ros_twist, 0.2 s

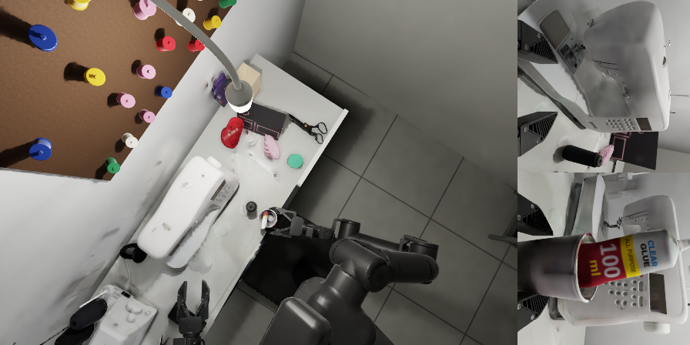R 253 -167 88, 92 37 -13, 38 -93 0, 64. L 339 169 198, 57 -73 -37, -78 -62 1, 62. Camera 316 -211 1154, 6 -9 -99, -82 -57 0

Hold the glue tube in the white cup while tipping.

right_twist: {linear: {x: 0.010, y: 0.060, z: 0.001}, angular: {x: 0.00, y: 0.00, z: 0.00}}
right_gripper: {position: 0.022}
left_twist: {linear: {x: -0.006, y: -0.027, z: 0.004}, angular: {x: 0.02, y: 0.02, z: -0.18}}
left_gripper: {position: 0.061}
